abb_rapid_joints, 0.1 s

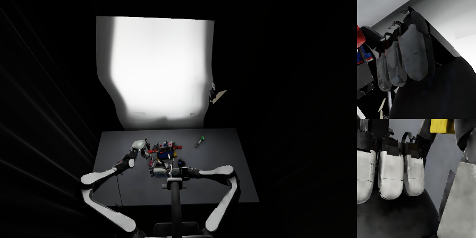R joints -40 -87 68 -47 27 -112, 426 100 92, 65 28 -70, 31 -95 -9, 20, tips 31 97 74, 33 51 79, 25 75 10, 40 75 -2, 55 74 -17. L joints 41 -63 72 132 27 -110, 510 169 87, 9 -88 -47, 99 10 1, 23, tips 35 -97 69, 35 -48 71, 16 -73 11, 30 -72 -4, 44 -72 -18. Camera -43 -9 1192, 62 -3 -79, -2 -100 3
T_ROB_R: MoveAbsJ [-40.4,-87.0,68.5,-47.3,27.5,-112.3], vmax, fine, tool0;
T_ROB_R: g_MoveTo 20.0;
T_ROB_R: Set_thumb [30.9,97.3,73.9];
T_ROB_R: Set_index [32.9,50.6,79.1];
T_ROB_R: Set_middle [24.9,74.9,9.9];
T_ROB_R: Set_ring [40.0,74.7,-1.7];
T_ROB_R: Set_little [55.1,74.2,-17.3];
T_ROB_L: MoveAbsJ [40.9,-62.8,71.9,131.7,26.7,-110.2], vmax, fine, tool0;
T_ROB_L: g_MoveTo 22.6;
T_ROB_L: Set_thumb [34.7,-97.4,69.2];
T_ROB_L: Set_index [34.6,-47.6,70.9];
T_ROB_L: Set_middle [16.2,-72.8,10.9];
T_ROB_L: Set_ring [30.4,-72.4,-3.7];
T_ROB_L: Set_little [43.8,-71.8,-17.8];

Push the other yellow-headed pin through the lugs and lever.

T_ROB_R: MoveAbsJ [-40.1,-87.2,69.0,-46.6,27.5,-113.1], vmax, fine, tool0;
T_ROB_R: g_MoveTo 0.0;
T_ROB_R: Set_thumb [30.9,97.4,74.0];
T_ROB_R: Set_index [32.9,50.5,79.2];
T_ROB_R: Set_middle [24.9,74.9,10.0];
T_ROB_L: MoveAbsJ [40.2,-62.5,71.4,130.1,26.1,-108.2], vmax, fine, tool0;
T_ROB_L: g_MoveTo 0.0;
T_ROB_L: Set_thumb [34.7,-97.5,69.2];
T_ROB_L: Set_index [34.6,-47.5,70.9];
T_ROB_L: Set_ring [30.4,-72.4,-3.6];
